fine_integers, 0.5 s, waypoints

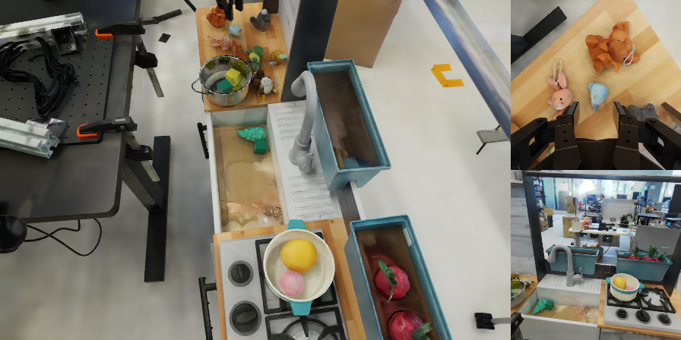R 568 302 84, -1 0 -100, 56 83 -1, 40. Camera 580 -488 669, 3 46 -89, 100 -5 1
56837,30170,8419,-9250,-29959,93,4043

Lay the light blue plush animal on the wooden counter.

56722,27773,16419,-9223,-29942,-68,4048
